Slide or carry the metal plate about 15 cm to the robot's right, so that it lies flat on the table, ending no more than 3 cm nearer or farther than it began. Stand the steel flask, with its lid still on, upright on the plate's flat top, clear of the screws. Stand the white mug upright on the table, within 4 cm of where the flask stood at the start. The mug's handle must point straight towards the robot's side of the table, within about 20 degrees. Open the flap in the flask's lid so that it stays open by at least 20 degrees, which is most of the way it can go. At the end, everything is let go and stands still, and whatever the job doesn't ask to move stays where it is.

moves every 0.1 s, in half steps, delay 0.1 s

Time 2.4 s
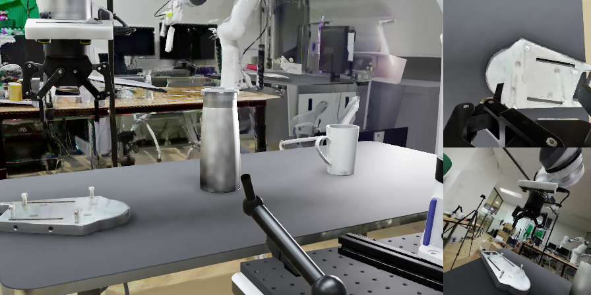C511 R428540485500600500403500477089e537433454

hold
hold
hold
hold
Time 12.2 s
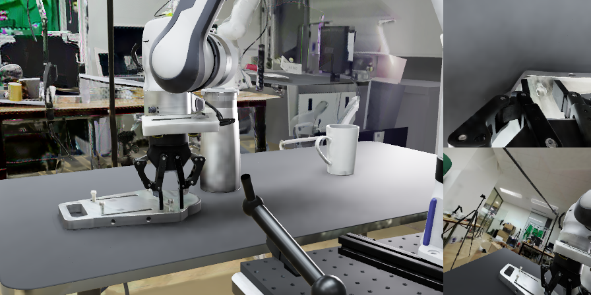C511 R471581497502600497403501475035e542432462

R498460503
R500426500
R500384497
R507354493
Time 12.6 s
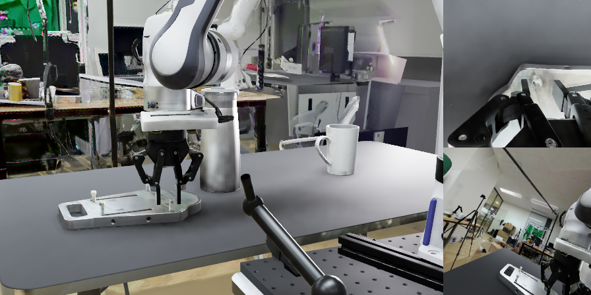C511 R469578499499600498403499475035e544431461

R515336496
R520332500
R528342520496498495506
R532354538493496493506
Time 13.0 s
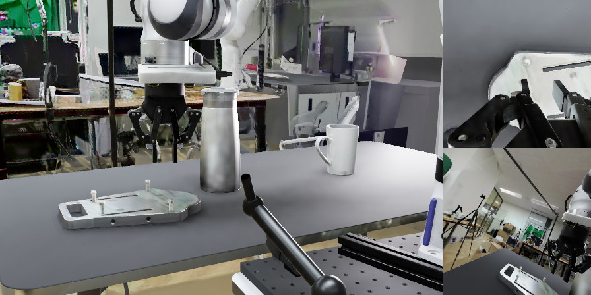C511 R468556500498600498403498475036e555423456

R534368562493492493512
R534380576491490491507
R531390587490490493512
R530398591490490493506
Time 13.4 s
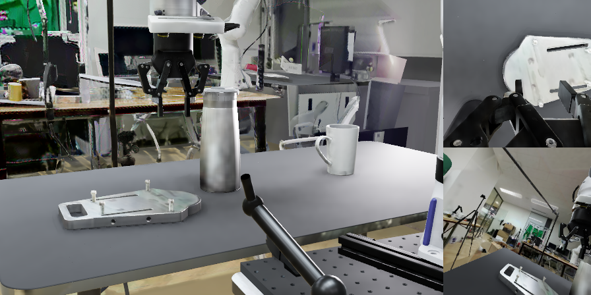C511 R473537510500600496404499473049e563419454

R525416588489490495510
R523432581489490495505
R516448573489490495500
R512464575487490493500
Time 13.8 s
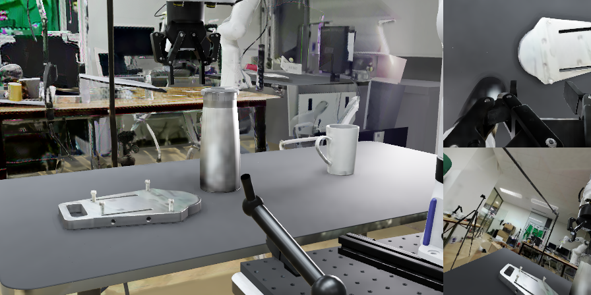C511 R479523526502600494405500469060e565420457

R510474579486488492500
R508480580485488494500
R509486586485488494500
R510490589486488495500
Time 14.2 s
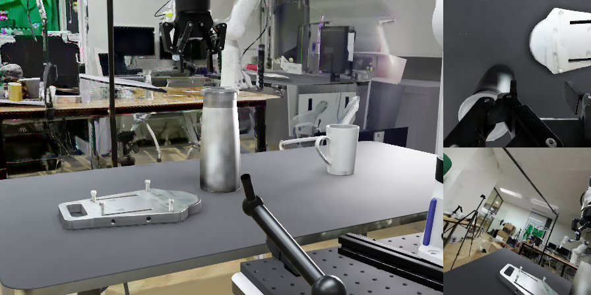C511 R483519538504599490407500464060e562422463

R508494587486490495500
R508496587486490495500
R505498582486490495500
R503498574488490496500
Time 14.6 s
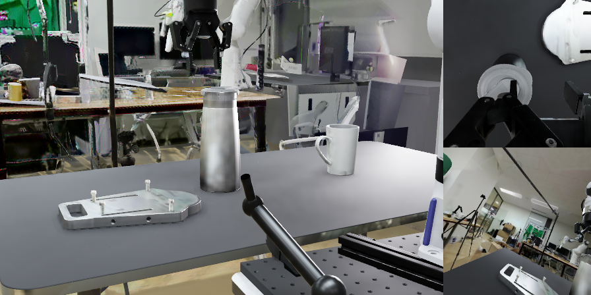C511 R486519552507599486408500460060e557427471

R500498562489492495500
R496498549491492496500
R495496538491494496500
R493496530491494499500
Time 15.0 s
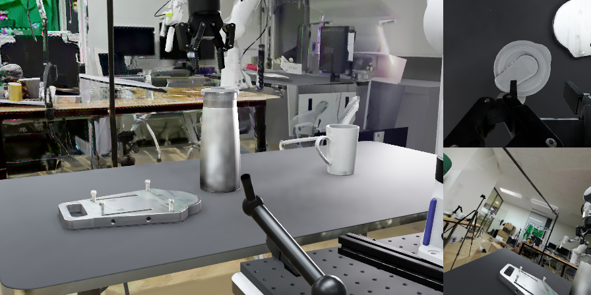C511 R488519560508598484409501458060e554432477

R495496524491494499500
R496496519492496497500
R495496516492496497500
R495496514494496498500
